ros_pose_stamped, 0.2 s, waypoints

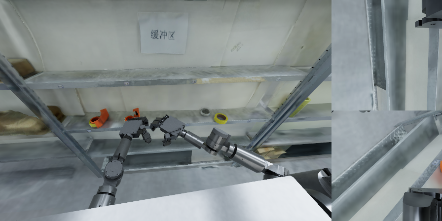R 478 -46 137, 10 26 -96, -95 -26 -17, 95, tips -59 -41 149, -90 -152 147, -64 -168 144, -6 -90 64. L 504 60 137, -5 -40 -91, 96 24 -15, 110, tips -60 55 144, -86 178 129, -65 205 126, -11 105 32. Base. Head -8 40. Camera 53 -6 692, 76 -11 -64, -13 -99 1
right_pose: {position: {x: 0.4782, y: -0.0458, z: 0.1368}, orientation: {x: -0.792, y: 0.595, z: 0.037, w: 0.135}}
right_gripper: {position: 0.0952}
right_thumb: {thumb_x: -0.0590, thumb_y: -0.0413, thumb_z: 0.1489}
right_index: {index_x: -0.0904, index_y: -0.1516, index_z: 0.1471}
right_middle: {middle_x: -0.0644, middle_y: -0.1685, middle_z: 0.1444}
right_ring: {ring_x: -0.0057, ring_y: -0.0899, ring_z: 0.0635}
left_pose: {position: {x: 0.5039, y: 0.0596, z: 0.1375}, orientation: {x: 0.592, y: 0.779, z: -0.178, w: 0.105}}
left_gripper: {position: 0.1101}
left_thumb: {thumb_x: -0.0604, thumb_y: 0.0551, thumb_z: 0.1444}
left_index: {index_x: -0.0862, index_y: 0.1779, index_z: 0.1294}
left_middle: {middle_x: -0.0647, middle_y: 0.2046, middle_z: 0.1256}
left_ring: {ring_x: -0.0111, ring_y: 0.1048, ring_z: 0.0321}
base: {forward: 0.0000, left: 0.0000, turn_left: 0.000}
head: {pan: -0.134, tilt: 0.697}

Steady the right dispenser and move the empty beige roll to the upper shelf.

right_pose: {position: {x: 0.4784, y: -0.0460, z: 0.1367}, orientation: {x: -0.792, y: 0.594, z: 0.037, w: 0.135}}
right_gripper: {position: 0.0964}
right_thumb: {thumb_x: -0.0591, thumb_y: -0.0416, thumb_z: 0.1488}
right_index: {index_x: -0.0900, index_y: -0.1510, index_z: 0.1471}
right_middle: {middle_x: -0.0641, middle_y: -0.1678, middle_z: 0.1444}
right_ring: {ring_x: -0.0057, ring_y: -0.0900, ring_z: 0.0639}
left_pose: {position: {x: 0.5040, y: 0.0598, z: 0.1375}, orientation: {x: 0.592, y: 0.779, z: -0.178, w: 0.104}}
left_gripper: {position: 0.1120}
left_thumb: {thumb_x: -0.0604, thumb_y: 0.0552, thumb_z: 0.1443}
left_middle: {middle_x: -0.0647, middle_y: 0.2045, middle_z: 0.1256}
left_ring: {ring_x: -0.0111, ring_y: 0.1048, ring_z: 0.0322}
base: {forward: 0.0094, left: 0.0040, turn_left: 0.002}
head: {pan: -0.133, tilt: 0.694}
